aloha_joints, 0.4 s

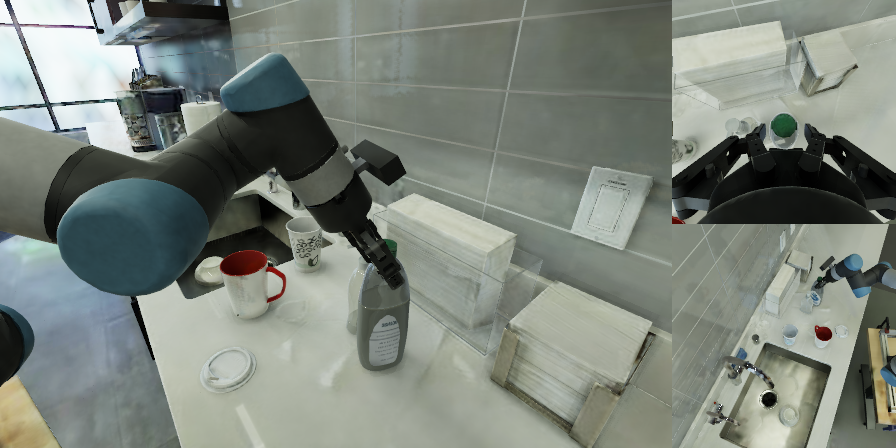R joints -231 -84 106 -141 -82 -13, 517 -369 193, 41 -30 -86, -58 -81 1, 61. Camera 163 -550 461, 72 53 -45, 59 -81 -2
[-4.027, -1.473, 1.850, -2.464, -1.439, -0.229, 0.72]

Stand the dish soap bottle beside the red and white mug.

[-4.023, -1.467, 1.857, -2.472, -1.443, -0.228, 0.72]
